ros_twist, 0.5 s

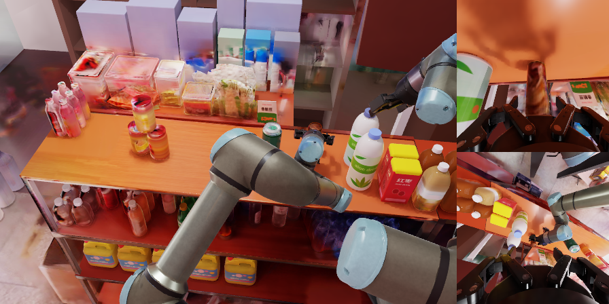R 373 -352 415, 46 5 -89, -2 100 4, 88. L 655 -322 101, 73 -46 -50, 53 85 0, 88. Camera -331 309 1094, 69 -20 -70, -28 -96 0

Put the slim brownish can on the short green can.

right_twist: {linear: {x: 0.000, y: 0.000, z: 0.000}, angular: {x: 0.00, y: 0.00, z: 0.00}}
right_gripper: {position: 0.088}
left_twist: {linear: {x: -0.001, y: 0.001, z: -0.002}, angular: {x: 0.00, y: 0.00, z: 0.00}}
left_gripper: {position: 0.084}
